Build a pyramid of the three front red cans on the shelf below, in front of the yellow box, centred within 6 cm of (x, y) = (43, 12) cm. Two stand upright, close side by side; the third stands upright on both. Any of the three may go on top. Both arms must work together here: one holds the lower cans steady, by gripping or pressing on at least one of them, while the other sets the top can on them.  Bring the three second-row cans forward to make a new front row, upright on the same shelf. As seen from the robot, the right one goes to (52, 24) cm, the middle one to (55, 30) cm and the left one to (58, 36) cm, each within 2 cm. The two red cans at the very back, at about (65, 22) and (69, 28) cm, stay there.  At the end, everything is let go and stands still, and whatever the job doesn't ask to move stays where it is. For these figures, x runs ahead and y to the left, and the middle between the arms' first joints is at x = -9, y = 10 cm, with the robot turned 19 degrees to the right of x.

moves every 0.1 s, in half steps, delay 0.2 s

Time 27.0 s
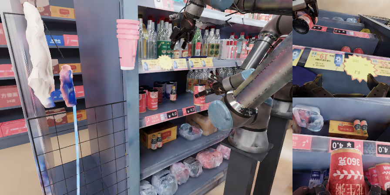C515 R583563488441548565425498434065 L542495470470587538423501436087

hold
hold
R497512501
R492540502500498500490
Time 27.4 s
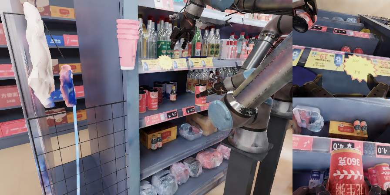C515 R584563488441548565425498434065 L542495470470587538423501436087

R487584502
R484638504499494497490
R486688508499494497490
R497728512498492496490
R514758515499492495490
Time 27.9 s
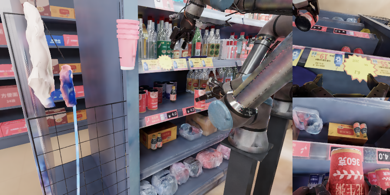C515 R583574488440548564426498433065 L542495470470587538423501436087

R518704513499494497490
R536710517499494497490
R554710519499492497490
R573716523499492497490
